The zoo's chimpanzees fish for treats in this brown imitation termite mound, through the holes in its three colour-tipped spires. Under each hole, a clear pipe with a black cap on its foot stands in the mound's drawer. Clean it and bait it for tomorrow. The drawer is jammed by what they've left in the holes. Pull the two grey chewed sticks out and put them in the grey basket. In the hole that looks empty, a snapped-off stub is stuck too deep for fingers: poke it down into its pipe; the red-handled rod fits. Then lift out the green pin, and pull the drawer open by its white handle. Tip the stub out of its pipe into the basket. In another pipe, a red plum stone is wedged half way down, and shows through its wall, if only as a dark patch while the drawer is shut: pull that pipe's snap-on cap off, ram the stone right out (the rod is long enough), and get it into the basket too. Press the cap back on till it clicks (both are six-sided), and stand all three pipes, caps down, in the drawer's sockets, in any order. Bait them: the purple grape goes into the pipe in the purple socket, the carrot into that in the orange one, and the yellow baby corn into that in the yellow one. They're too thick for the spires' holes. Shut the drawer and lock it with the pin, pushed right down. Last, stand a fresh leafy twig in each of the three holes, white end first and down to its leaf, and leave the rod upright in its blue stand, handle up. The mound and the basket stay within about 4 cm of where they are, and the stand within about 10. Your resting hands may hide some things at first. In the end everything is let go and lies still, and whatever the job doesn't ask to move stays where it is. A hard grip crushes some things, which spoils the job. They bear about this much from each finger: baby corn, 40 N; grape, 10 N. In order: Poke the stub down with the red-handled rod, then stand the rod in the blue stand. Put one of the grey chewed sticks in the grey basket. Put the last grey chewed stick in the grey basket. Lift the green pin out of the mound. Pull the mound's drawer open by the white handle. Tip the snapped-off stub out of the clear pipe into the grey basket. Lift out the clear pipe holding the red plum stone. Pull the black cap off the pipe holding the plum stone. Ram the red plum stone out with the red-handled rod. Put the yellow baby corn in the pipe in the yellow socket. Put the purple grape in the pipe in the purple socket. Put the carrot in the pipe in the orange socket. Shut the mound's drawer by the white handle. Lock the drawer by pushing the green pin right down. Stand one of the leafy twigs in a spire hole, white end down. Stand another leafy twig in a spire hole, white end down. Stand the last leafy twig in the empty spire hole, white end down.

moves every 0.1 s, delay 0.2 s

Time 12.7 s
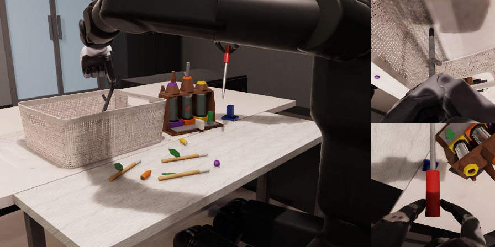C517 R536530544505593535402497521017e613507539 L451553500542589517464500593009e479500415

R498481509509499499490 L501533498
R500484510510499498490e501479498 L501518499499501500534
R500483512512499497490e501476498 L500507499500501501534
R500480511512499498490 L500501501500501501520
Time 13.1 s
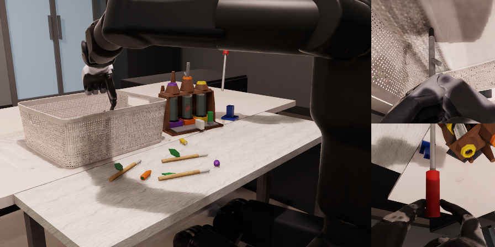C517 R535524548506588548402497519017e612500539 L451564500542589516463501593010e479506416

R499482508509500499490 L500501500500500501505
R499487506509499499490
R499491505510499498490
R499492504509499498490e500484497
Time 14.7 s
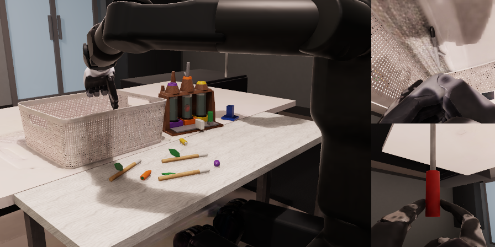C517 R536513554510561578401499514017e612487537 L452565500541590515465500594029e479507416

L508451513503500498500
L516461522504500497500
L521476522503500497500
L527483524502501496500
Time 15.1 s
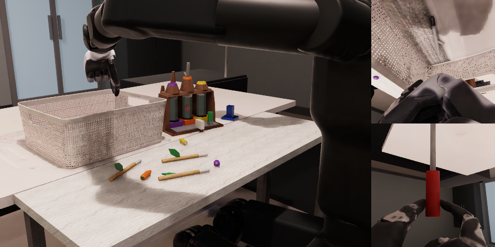C517 R536513554510561578401499514017e612487537 L453553502543589516464501593029e479501416

L530485526502501495500
L529484527503501496500
L529484527503501496500
L529484527503501495500
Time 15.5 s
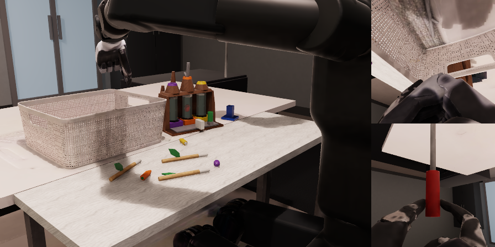C517 R536513554510561578401499514017e612487537 L462548510548586518463501593029e481499420

L528485526502501495500
L528485526502500495500
L528485527503500495500
L529485527503501496500
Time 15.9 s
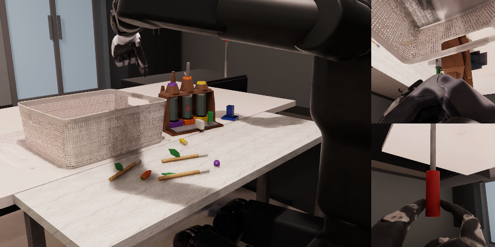C517 R536513554510561579401499514017e612487537 L472543519554582520464501593029e484497427

L529485526502501496500
L529485526502500495500
L529484526503500495500
L529485526503500495500
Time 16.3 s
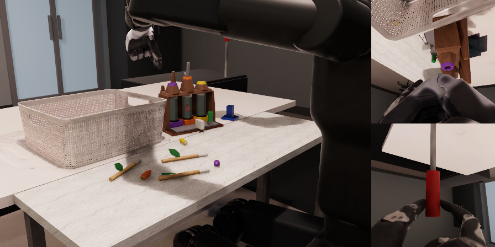C517 R536513554510561579401499514017e612487537 L482539529558578523463501593029e488497434

L529485526502500495500
L529485526502500495500
L529485526502501496500
L526488523502501496500
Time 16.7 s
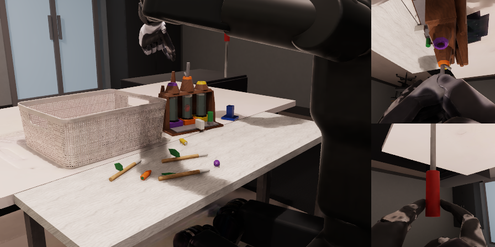C517 R536513554510561579401499514017e612487537 L492534538563573525462501593029e494496442

L522489519502500496500
L518491516502500497500e516494514
L512493510
L504501506
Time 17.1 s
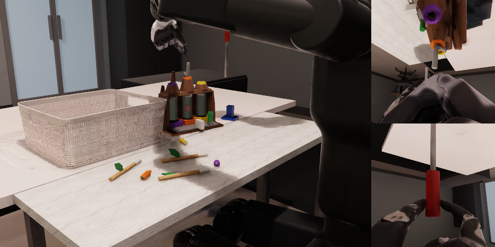C517 R536513554510561579401499514017e612487537 L501530546568568527462501593029e501496449

L502505504
L502508503
L502508503
L502508502
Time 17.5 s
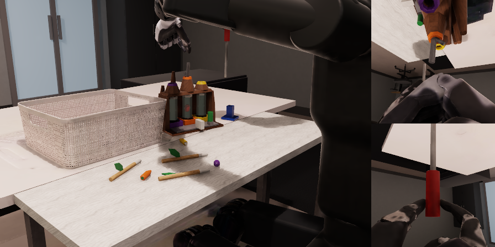C517 R536513554510561579401499514017e612487537 L503530548568568527462500593029e503495451

L503508503
L502508502
L502506502
L500503501
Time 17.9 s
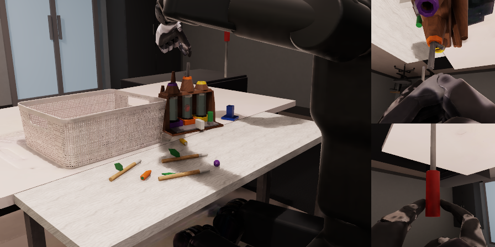C517 R536513554510561579401499514017e612487537 L503533549568568528462501592029e503497451

hold
hold
hold
hold
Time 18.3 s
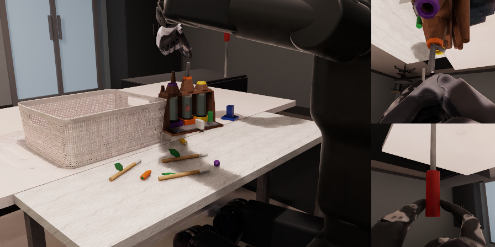C517 R536513554510561579401499514017e612487537 L504534549568568527462501592029e503498452

hold
hold
L499510500
L499521499
L499522498
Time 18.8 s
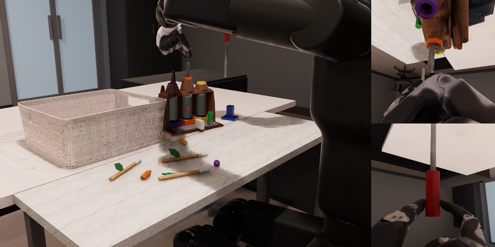C517 R536513554510561579401499514017e612487537 L504534549568568528462500593029e503498452

L501517498
L502510499
L503507500
L502505500500501499467
